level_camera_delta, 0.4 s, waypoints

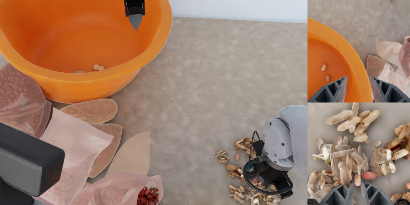R 271 842 322, 0 100 0, -32 0 95, 6. L -43 502 533, 0 100 0, 10 0 -100, 28. Camera 856, 0 83 55, 100 0 0

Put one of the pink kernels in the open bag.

R500477500500500500494 L500500500500500500501
